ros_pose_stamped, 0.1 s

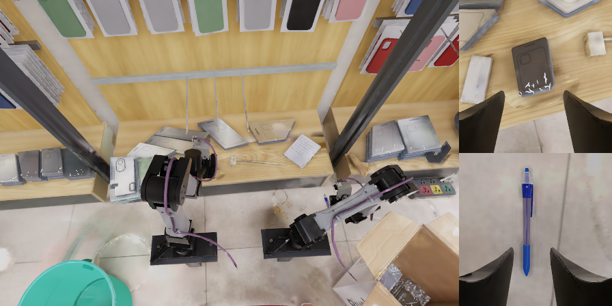R 167 -438 61, 58 3 -82, 7 -100 2, 40. L 322 127 268, 78 -19 -59, -24 -97 0, 65. Camera -180 24 1282, 48 0 -88, -5 -100 -2
right_pose: {position: {x: 0.1674, y: -0.4380, z: 0.0607}, orientation: {x: -0.952, y: -0.036, z: -0.303, w: 0.003}}
right_gripper: {position: 0.0399}
left_pose: {position: {x: 0.3224, y: 0.1270, z: 0.2683}, orientation: {x: 0.886, y: -0.109, z: 0.448, w: 0.052}}
left_gripper: {position: 0.0649}

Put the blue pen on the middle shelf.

right_pose: {position: {x: 0.1617, y: -0.4251, z: 0.0473}, orientation: {x: -0.955, y: -0.025, z: -0.296, w: 0.022}}
right_gripper: {position: 0.0550}
left_pose: {position: {x: 0.3224, y: 0.1269, z: 0.2684}, orientation: {x: 0.886, y: -0.108, z: 0.448, w: 0.052}}
left_gripper: {position: 0.0658}
